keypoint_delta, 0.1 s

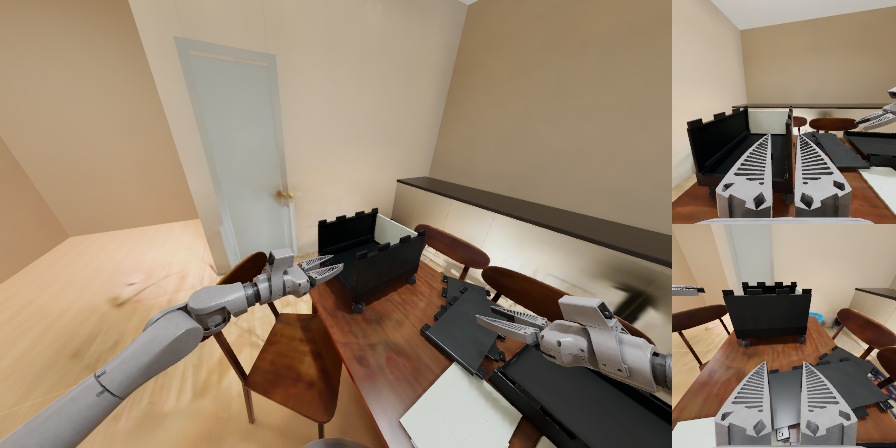R 438 449 357, -37 50 78, 90 0 43, 61. L 3 376 484, 80 9 60, 60 0 -80, 43. Base. Camera 669, 1 44 90, 100 -2 0

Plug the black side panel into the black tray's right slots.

R500500500504500502496500498 L501500499503500496498500503 B500500500
